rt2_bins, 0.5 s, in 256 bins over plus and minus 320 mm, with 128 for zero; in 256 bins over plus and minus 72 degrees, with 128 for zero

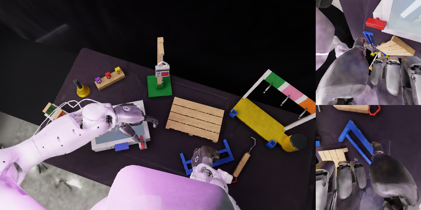R 346 -147 49, 33 -55 -77, -84 -54 3, 71, tips -62 -53 199, -58 -137 199, -27 -77 97, -7 -80 91, 11 -88 81. L 367 129 129, -21 -53 -82, 93 -36 0, 64, tips -57 59 196, -56 133 197, -27 77 97, -6 80 92, 12 87 83. Camera 179 28 1032, 32 10 -94, 28 -96 0

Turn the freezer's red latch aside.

0 128 128 128 128 128 128 55 128 128 128 128 128 128 128 128 128 128 128 128 128 128 128 113 131 120 135 126 105 82 128 128 128 128 128 128 128 128 128 128 128 128 128 128 128
